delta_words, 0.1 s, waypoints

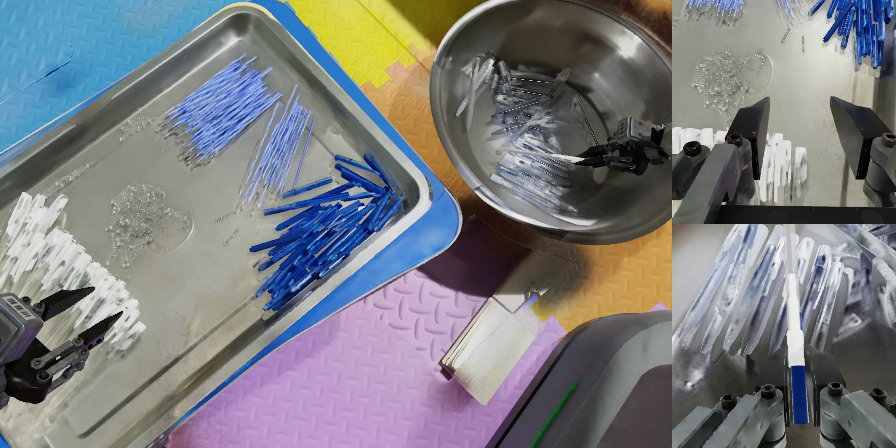R 469 989 380, -61 78 10, 15 0 99, 11. L -239 580 62, 42 73 53, 78 1 -63, 39. Camera 734, 1 97 25, 100 -1 0

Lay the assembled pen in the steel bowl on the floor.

R down 2 tipaway 0 close 11 L up 1 tipaway 0 open 1
